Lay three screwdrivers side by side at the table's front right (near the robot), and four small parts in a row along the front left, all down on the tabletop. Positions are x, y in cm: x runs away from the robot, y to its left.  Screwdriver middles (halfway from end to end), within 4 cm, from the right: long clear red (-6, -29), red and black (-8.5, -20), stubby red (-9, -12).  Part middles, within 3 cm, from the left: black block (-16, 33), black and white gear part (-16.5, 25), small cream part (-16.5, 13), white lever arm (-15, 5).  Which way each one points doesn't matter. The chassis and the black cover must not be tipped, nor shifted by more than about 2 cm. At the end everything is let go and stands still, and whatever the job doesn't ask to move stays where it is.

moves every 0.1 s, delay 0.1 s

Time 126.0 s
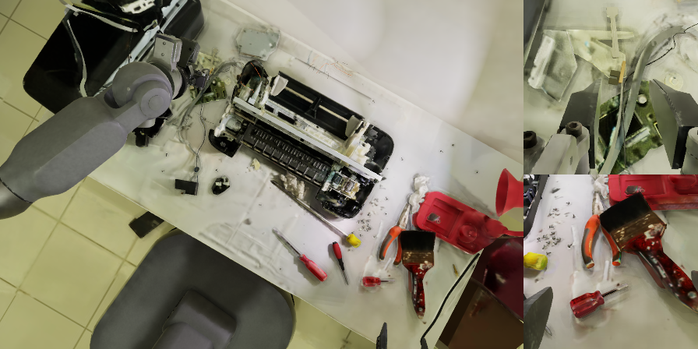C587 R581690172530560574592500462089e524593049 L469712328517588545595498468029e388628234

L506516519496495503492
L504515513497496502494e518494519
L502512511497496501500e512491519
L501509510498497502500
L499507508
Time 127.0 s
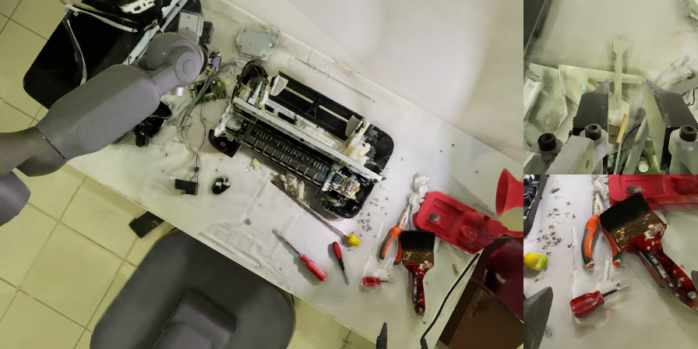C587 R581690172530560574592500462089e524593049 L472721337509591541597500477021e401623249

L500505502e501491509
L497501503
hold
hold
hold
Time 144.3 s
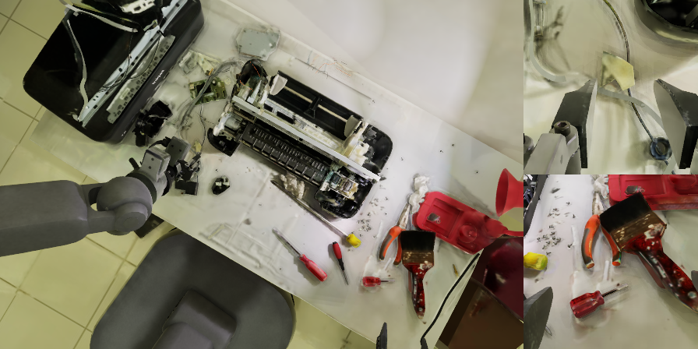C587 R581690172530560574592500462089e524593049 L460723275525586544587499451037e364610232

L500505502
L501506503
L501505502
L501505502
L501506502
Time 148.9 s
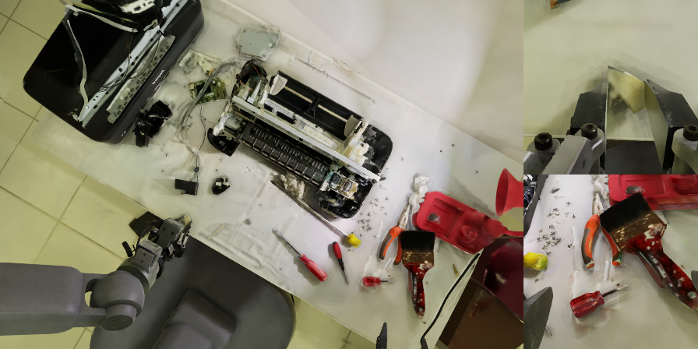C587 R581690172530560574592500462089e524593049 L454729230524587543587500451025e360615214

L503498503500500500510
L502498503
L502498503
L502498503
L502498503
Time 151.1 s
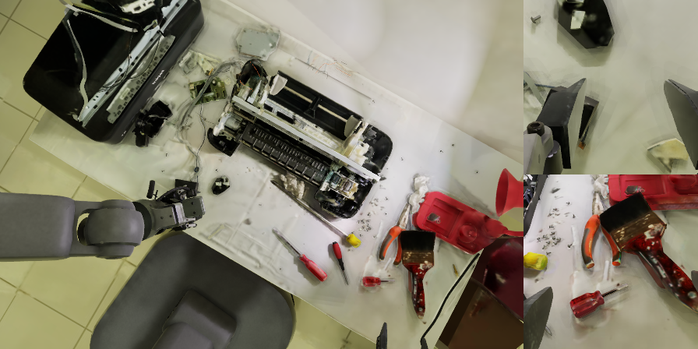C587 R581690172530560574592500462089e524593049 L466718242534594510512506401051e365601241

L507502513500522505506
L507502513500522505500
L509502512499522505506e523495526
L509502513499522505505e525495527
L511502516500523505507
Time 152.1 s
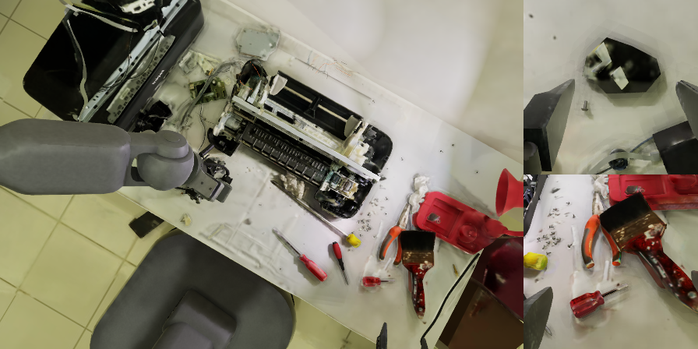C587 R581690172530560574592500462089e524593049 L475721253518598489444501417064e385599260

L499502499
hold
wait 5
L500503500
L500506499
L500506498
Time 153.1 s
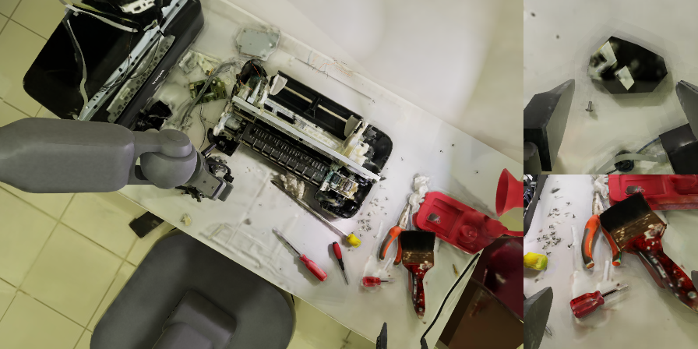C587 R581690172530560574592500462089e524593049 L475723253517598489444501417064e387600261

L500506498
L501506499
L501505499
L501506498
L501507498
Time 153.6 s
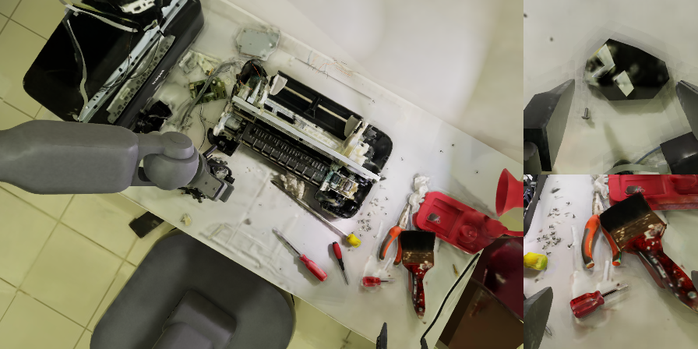C587 R581690172530560574592500462089e524593049 L475725252517598489444501417064e388602260

L500506498
L500506499
L501506499
L501505499
L501504499
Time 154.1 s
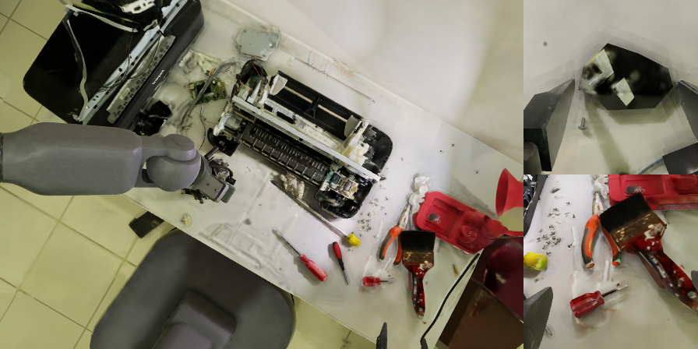C587 R581690172530560574592500462089e524593049 L475728252517598489444500417064e389603260

L501504499
L500504499
L500504500
L500500500
hold
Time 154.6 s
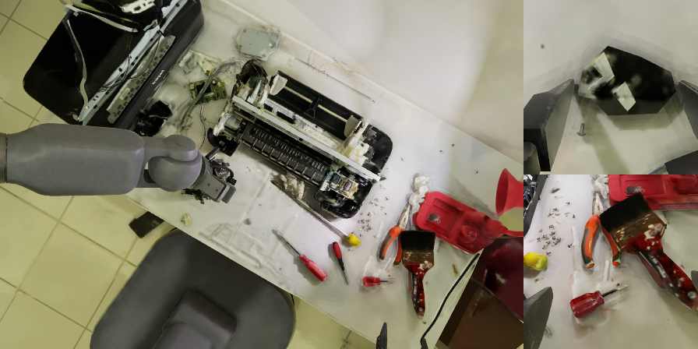C587 R581690172530560574592500462089e524593049 L476729252517598489444500417065e389604260

L500499500
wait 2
L500498500
L500498500500500500480
L499499500500500500480
L499500500500500500486
L500500500500500500488
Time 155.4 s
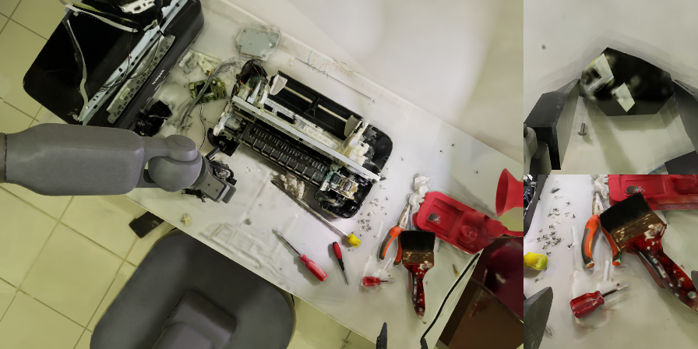C587 R581690172530560574592500462089e524593049 L476729252517598489444500417057e389603260

L500500500500500500488
L500500500500500500488
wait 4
L499491500
L498482500500499500490
L485473499500493500490
L473469496500489499490
L457477493500485499490
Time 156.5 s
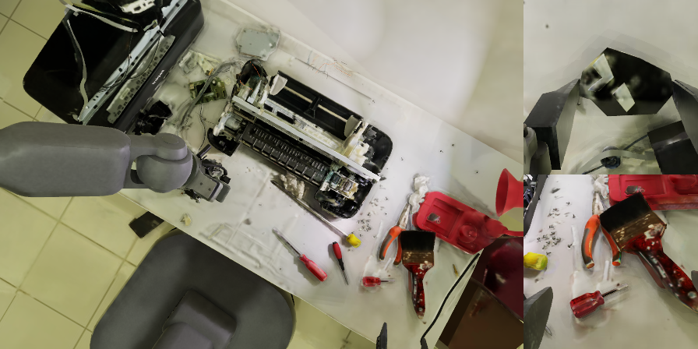C587 R581690172530560574592500462089e524593049 L469720252518598491451501413057e380597258

L448486489499481499490
L441495489499479500490
L441500490499480500490
L445509490499482500490
L448517492500483501490
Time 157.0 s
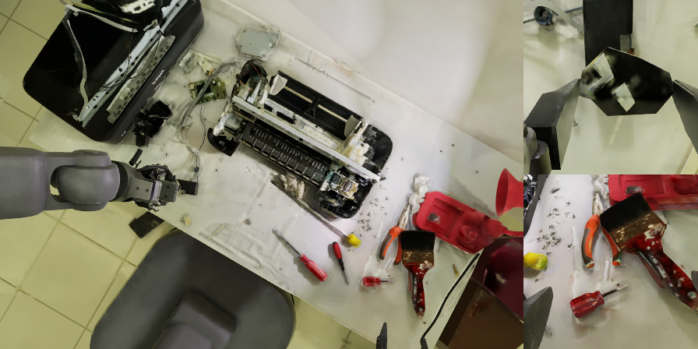C587 R581690172530560574592500462089e524593049 L441718249522598497486501401057e362583249

L464523494499488501490
L477526496499493501490
L492521500500497500490
L496516499
L499508501500500500514
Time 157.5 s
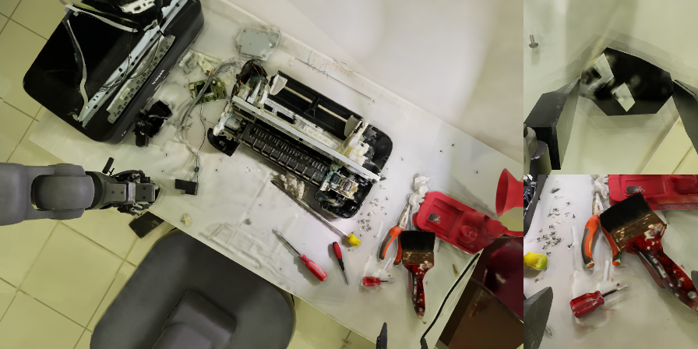C587 R581690172530560574592500462089e524593049 L431728247522598499498500400057e359582246

L499503500500500501509
L500501499500500500506
hold
hold
hold
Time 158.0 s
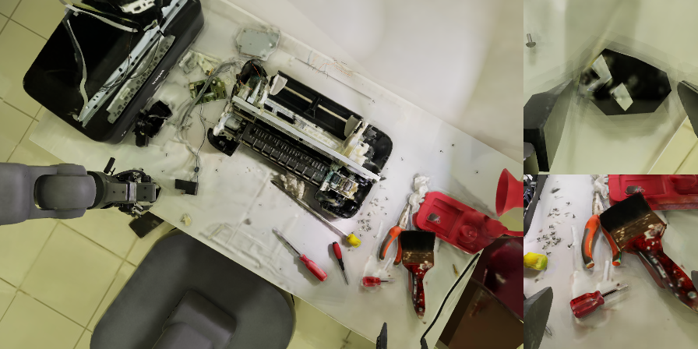C587 R581690172530560574592500462089e524593049 L431728247522598499498500400066e359582246

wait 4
L502490501
L503479501
L522470504500504500493
L541467507500508500493
L557477510501510498486
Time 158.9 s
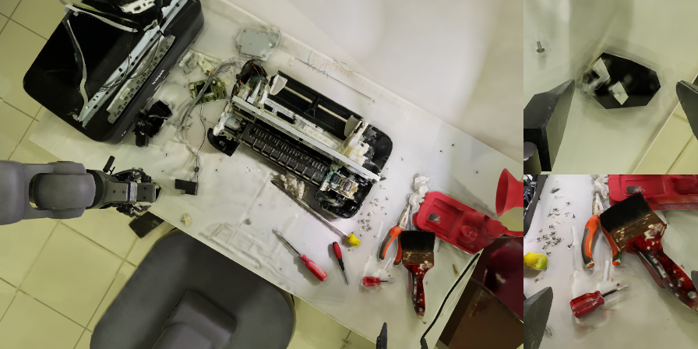C587 R581690172530560574592500462089e524593049 L437719248519598498492499400061e360582247

L558489510501511498489
L541499506500507499491
L524505508
L508505504
L502501502
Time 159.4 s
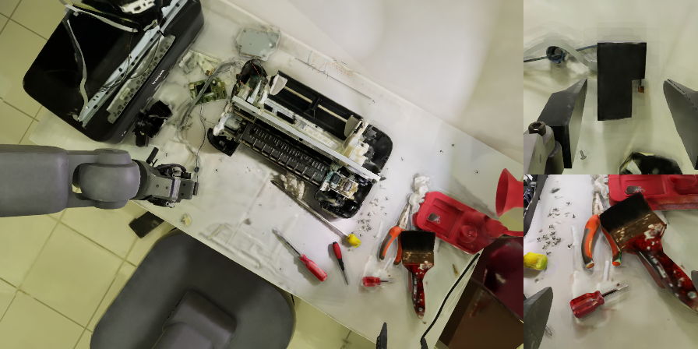C587 R581690172530560574592500462089e524593049 L455718250521598496482500402049e367590251

L499500502
hold
hold
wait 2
L501505501
L503511500500501500500
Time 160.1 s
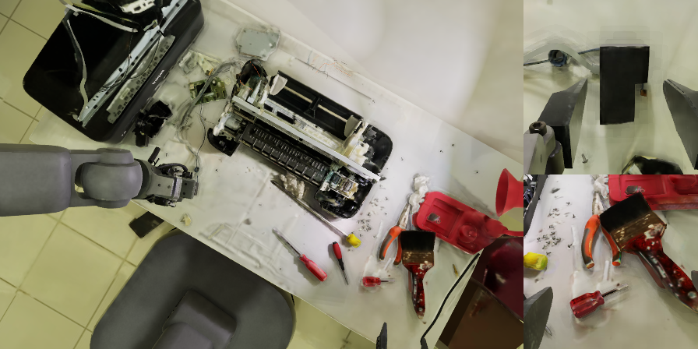C587 R581690172530560574592500462089e524593049 L455719251521598496482500402049e368591251

L504515499
L503517498
L501515498
L501512498
L500506499500500500475e505500504
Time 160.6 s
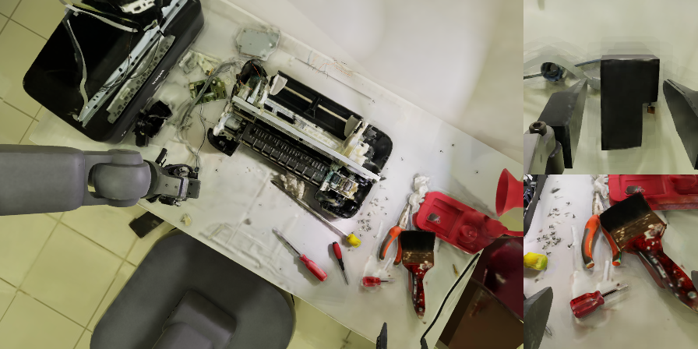C587 R581690172530560574592500462089e524593049 L457725250521598496481500402049e371595252

L500502499500500500475e503498504
L500500501500501500482
L500500501500500500490
L500500500500500500490
L500500500500500500490
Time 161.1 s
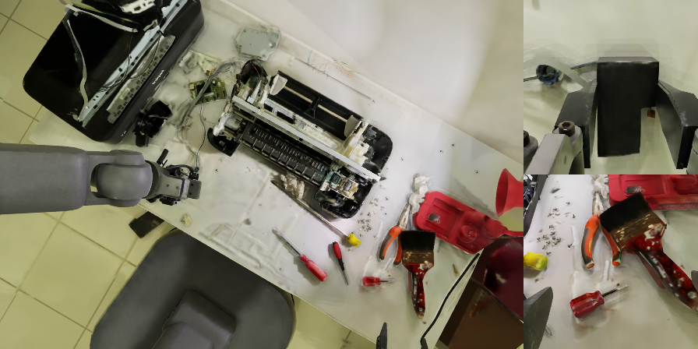C587 R581690172530560574592500462089e524593049 L457726250521598496481500402034e370594252

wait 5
L496493501
L492486502
L477485506500497500490
L464488509500495499490
L449494513501493500490
L444497513500492501490
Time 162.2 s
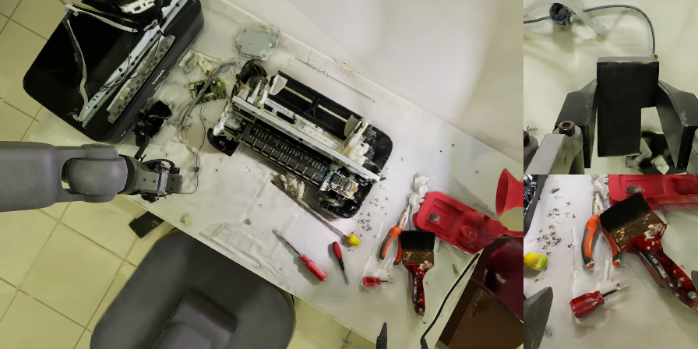C587 R581690172530560574592500462089e524593049 L442720254522598498487500401034e364584250

L445501512500492501490
L446504513500493501490
L457509509500495501490
L467511508500496501490
L484512503
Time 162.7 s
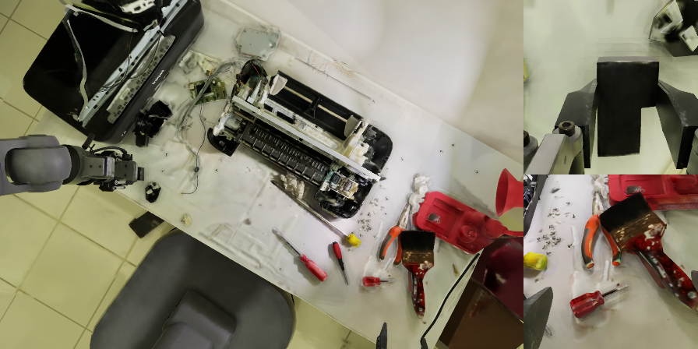C587 R581690172530560574592500462089e524593049 L421723260522598499497500400034e357574246

L492512502
L500507500500500500514
L500503499500500500513
L499501500500500500510
hold
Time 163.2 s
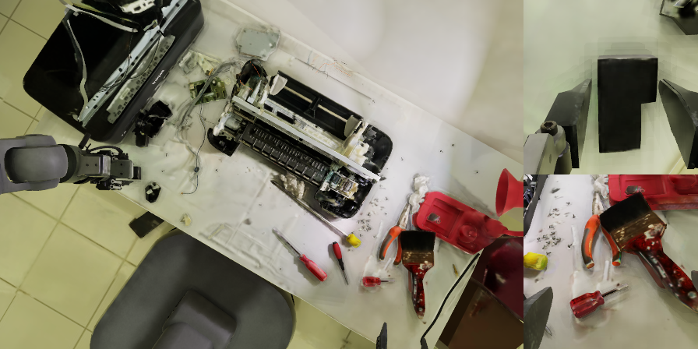C587 R581690172530560574592500462089e524593049 L418725260521598500498500400046e357575246

hold
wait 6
L501491500
L501483500
L502468500
L503458498501500501500
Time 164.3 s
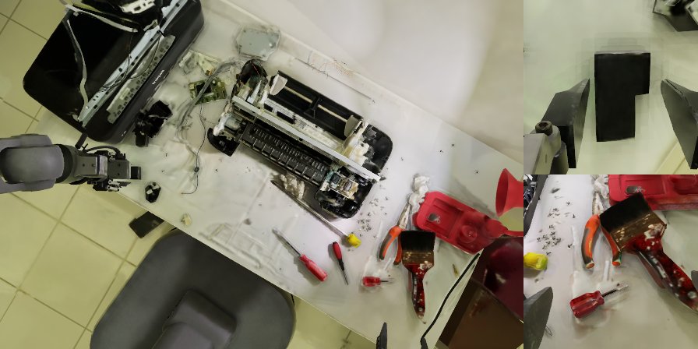C587 R581690172530560574592500462089e524593049 L418719260520598499498500400046e356570245

L506456493
L510459487500500501500
L509472486
L510482488
L504491494
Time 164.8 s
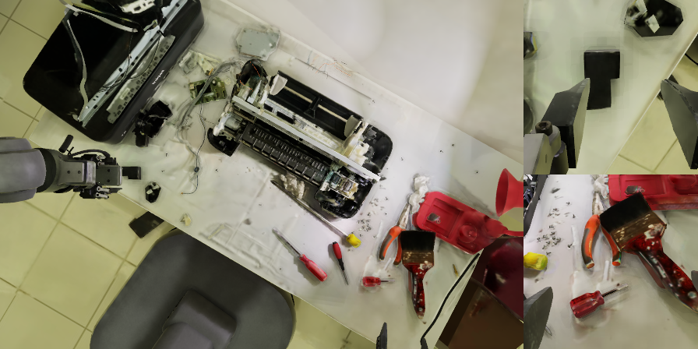C587 R581690172530560574592500462089e524593049 L420703255518598500498500400046e352559241

L501496499
hold
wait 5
R498507506
R496515512
R495517513498504503500
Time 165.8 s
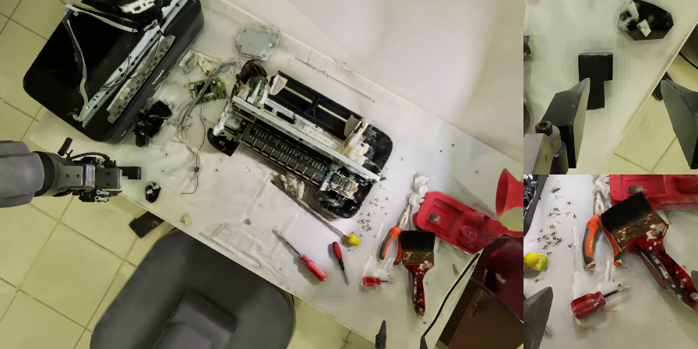C587 R580693174530560574593500462089e524596050 L420702254518598500498500400046e352558241

R496516511496508506500
R496510513496511508493
R496507512495513509493
R496504512495513510490
R497503512496513510494
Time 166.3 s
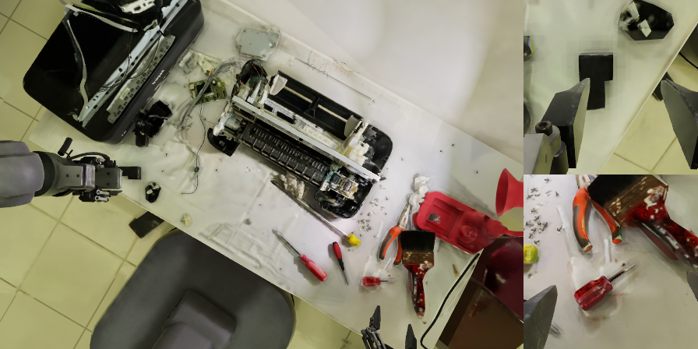C587 R578701177534573559582508444082e520607056 L420702254518598500498500400046e352558241

R499503512496514509492
R498504511495514509495
R498503512495513509493e504525522
R499503512495513509495e510524523
R499504511494512509493
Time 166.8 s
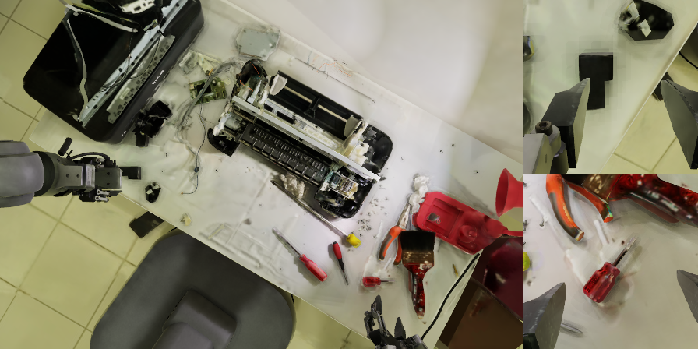C587 R577705179533585541563513423071e517621067 L420702254518598500498500400046e352558241

R498504512495513509495
R499504511496514509492e518519526
R500505509495513509494e520518526
R502505508493512509492
R501505510494513509495
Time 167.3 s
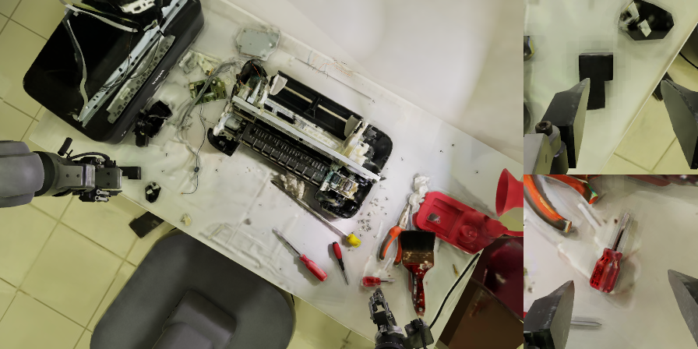C587 R575708181525594523540512409061e522632080 L420702254518598500498500400046e352558241

R500506512495514509493e512518534
R500507510495514509495e521512530
R502507508493512509493
R500508508493513510495
R499508511495513509492e534500521
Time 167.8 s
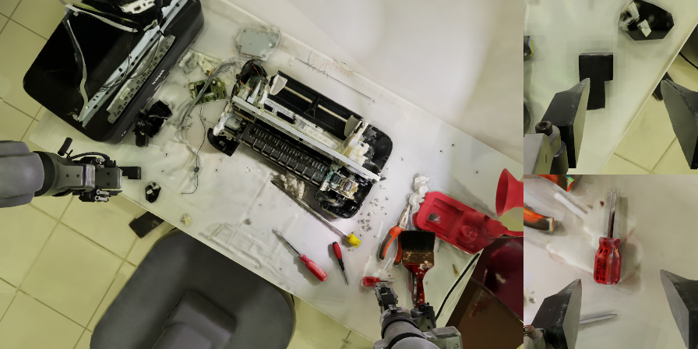C587 R574712185511599507514506401052e529639096 L420702254518598500498500400046e352558241

R500507509496511507494e560484504
R506506500494507504500
R505506500496504502500
R502507502498502502500
R499507502498502502500e522490503
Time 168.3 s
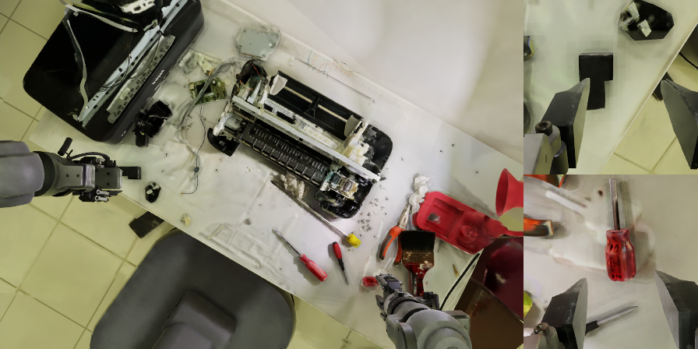C587 R574715188502600501500501400046e544636101 L420702254518598500498500400046e352558241

R499507502498503502500e526488502
R504503499
R502501500
hold
hold
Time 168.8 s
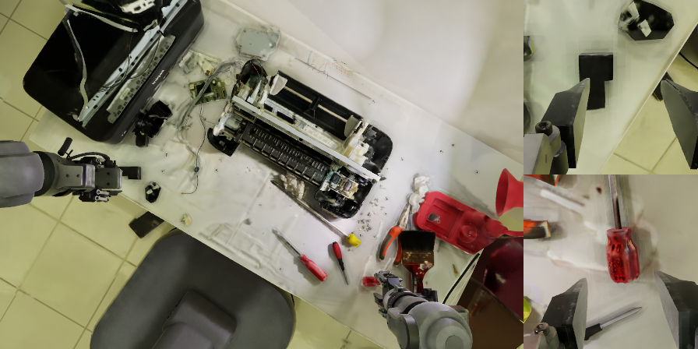C587 R573717188500600500497500400046e550634102 L420702254518598500498500400046e352558241

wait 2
R500507499
R500513498500499500500
R499520496500498500500e511493498
R498523496500497500500e514491498
R502519494
R501514497
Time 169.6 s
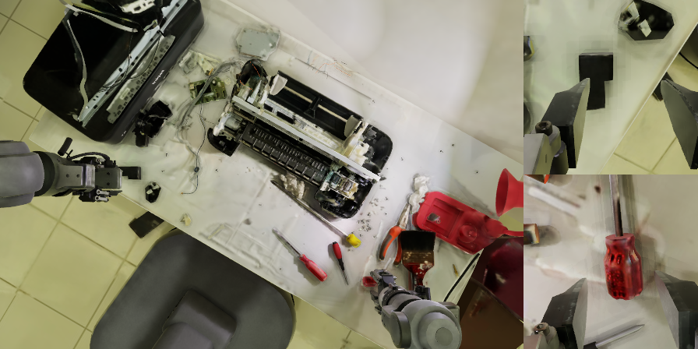C587 R573725187500600500500500400046e553632101 L420702254518598500498500400046e352558241

R500507500499500500465
R498502501500500500465e505498502
R499500501500500500475e505497500
R501500500500500500490
R500500500500500500490
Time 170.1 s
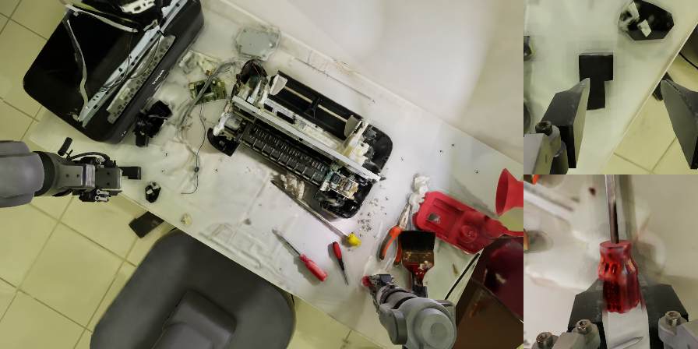C587 R573727187500600500500500400022e554631101 L420702254518598500498500400046e352558241

R500500500500500500490
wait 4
R497490501
R494481501
R480477505500488500490
R467479507500476500490e520486499
R461486509501469500490e524485503
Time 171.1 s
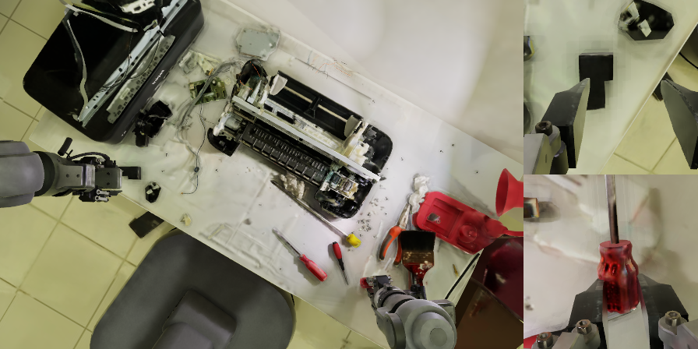C587 R565720189500600499516499401022e557629101 L420702254518598500498500400046e352558241

R465491508501466499490
R466496507500467500490
R467497508500468500490e520490515
R470498508500469500490e523487518
R473498506500469499490
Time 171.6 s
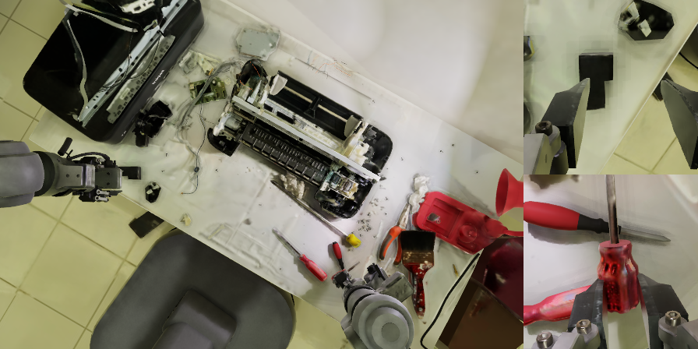C587 R548717192500600500568500427022e566624106 L420702254518598500498500400046e352558241

R477499505500473500490
R477500505500477501490e514492517
R480500506501479500490e524483524
R483499504500479499490
R484499503500479499490
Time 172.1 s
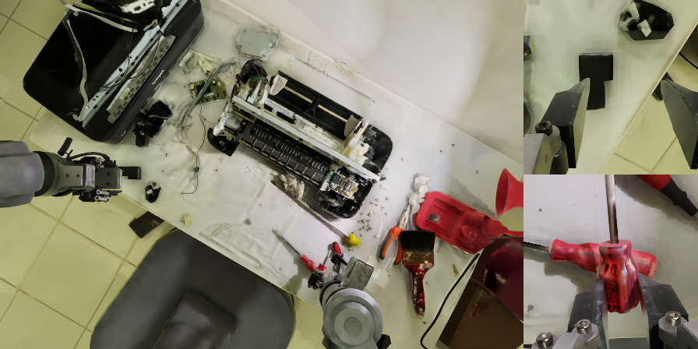C587 R537717195500600500592500462022e574618117 L420702254518598500498500400046e352558241

R483500505500479499490e527473541
R483501504500478499490e524471547
R481501506500477499490
R476504506500475499490
R471506507500473499490
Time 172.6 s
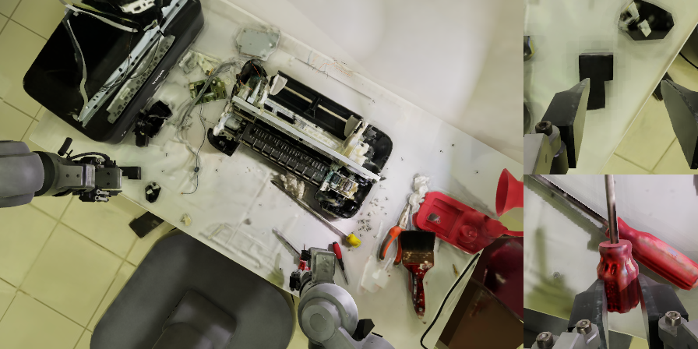C587 R526718197499600500600501500022e583608137 L420702254518598500498500400046e352558241

R474513506500479499490e496486556
R477519506500485499490e489497544
R489519502500492499490
R497516500
R501509499499500499516e498496512
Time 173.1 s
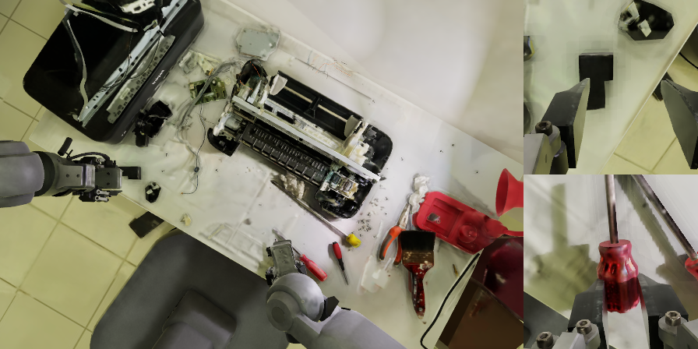C587 R517726200500600501597500523022e582604156 L420702254518598500498500400046e352558241

R499503499499500500516e499495511
R500500502500499500512
hold
hold
hold
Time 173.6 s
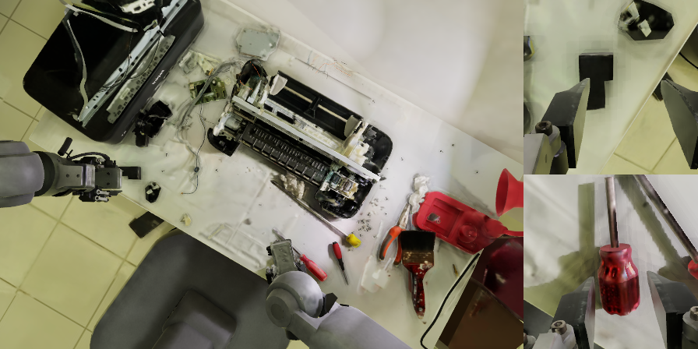C587 R517727199500600500597500523036e582601157 L420702254518598500498500400046e352558241

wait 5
R502490500
R504480499
R514476499503494501500
R521477499506487502500e521457498
R525484495505484503500e520452501
R526489495505483502500
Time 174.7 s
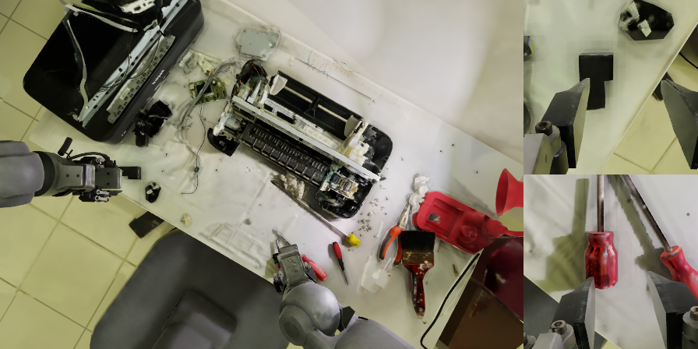C587 R522717199495600506592502540036e588590156 L420702254518598500498500400046e352558241

R526494494505484502505
R522495493505484503505e510464499
R525496494505484502506e507460504
R529496494506482501500
R525502494504488501500
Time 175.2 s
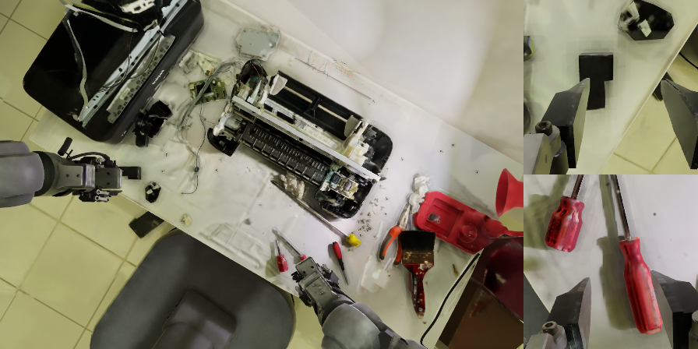C587 R532715198487598515574500567043e593574155 L420702254518598500498500400046e352558241

R523507495501494501500
R512505498e499492505
R507502500e499495506
hold
hold
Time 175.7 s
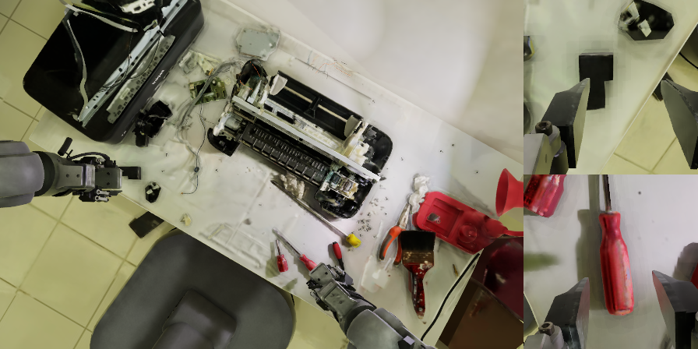C587 R538717196485598514570500571043e594570155 L420702254518598500498500400046e352558241

hold
R499506501
R498513501
R495521500
R494525501500499500500
R495521501
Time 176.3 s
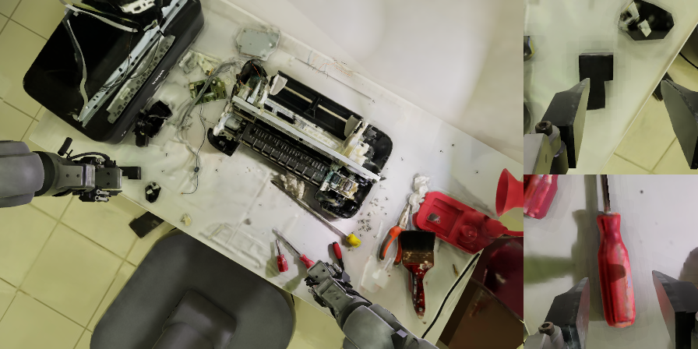C587 R537724197485598515570500572043e592574157 L420702254518598500498500400046e352558241

R497515501
R498507501501500500469
R499502501500500500469
R499500500500500500477
R499500500500500500489
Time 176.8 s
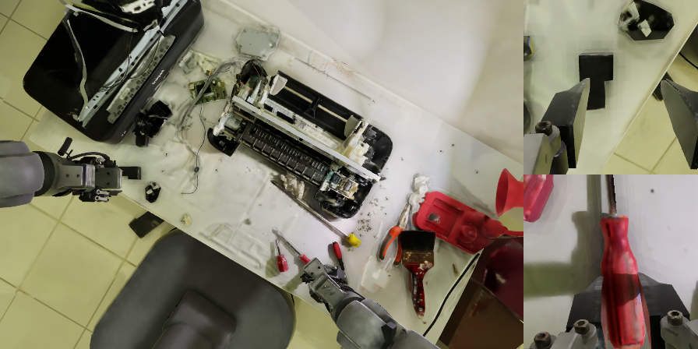C587 R536727197485598515570500572024e591577158 L420702254518598500498500400046e352558241

R499500500500500500490
R499500500500500500490
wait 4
R502491497
R505483494
R519483482500511500490
R530487470500521500490
R534495462500528500490
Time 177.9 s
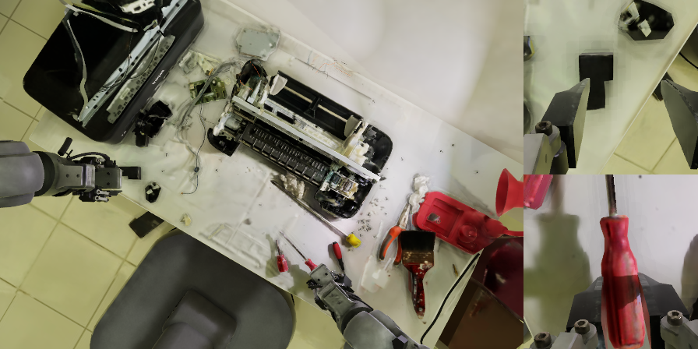C587 R543722191488598517579499561023e594574150 L420702254518598500498500400046e352558241

R533499463500532500490
R527507467499522501490
R521513474500512501490
R514515486500505500490e499510484
R506515492e498512493
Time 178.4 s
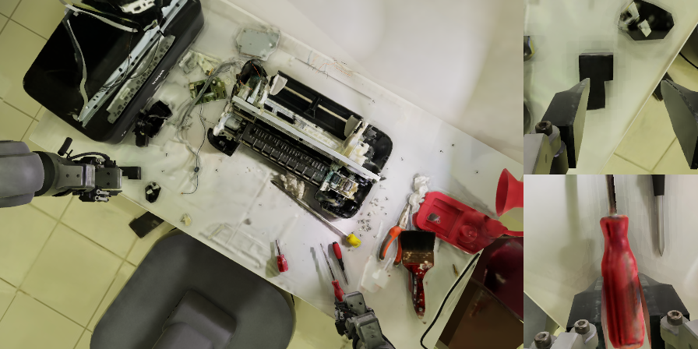C587 R554725177494598520595500532023e597574131 L420702254518598500498500400046e352558241

R501508499500501500514
R501503500500500500514
R501500501500500500511
hold
hold
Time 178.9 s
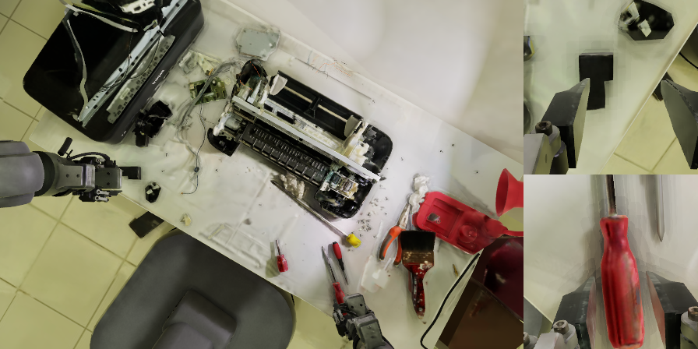C587 R555727177494598520595500532036e597576129 L420702254518598500498500400046e352558241

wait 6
R500492501
R500484502
R499477515
R498474526500502500500
R498478545501503500500
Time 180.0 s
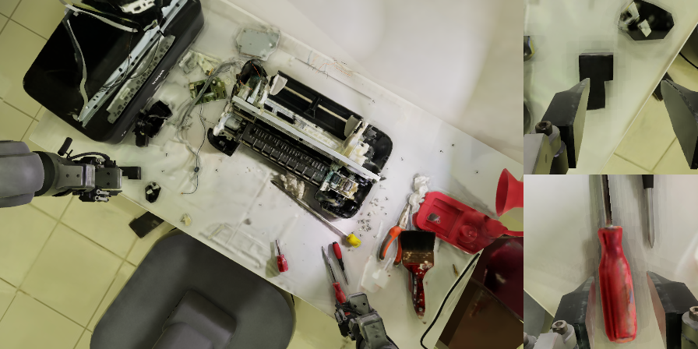C587 R555720181494598519595500530036e597573130 L420702254518598500498500400046e352558241

R497485555502503500500
R499492553502502499500
R500497545501502499500
R501503530
R501507518
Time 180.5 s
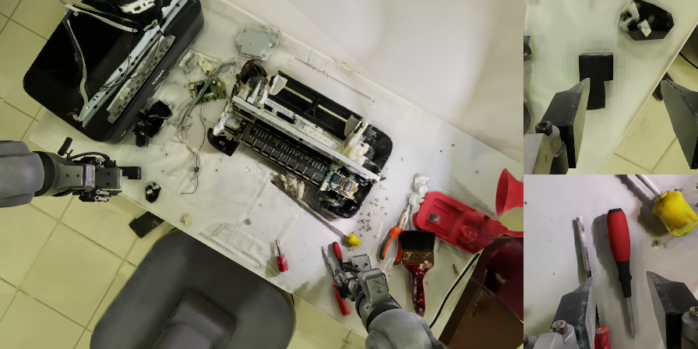C587 R554716204495598521597499526036e596573141 L420702254518598500498500400046e352558241

R500506505
R499502502e499499507
Re500498505
hold
hold
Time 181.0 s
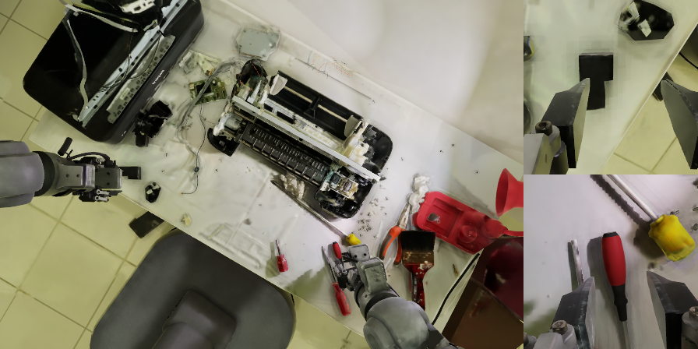C587 R554717205495598520597499526036e595575145 L420702254518598500498500400046e352558241

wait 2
R499508500500499500500
R498514501
R497521500500497500500
R497524501500496500500
R498521500
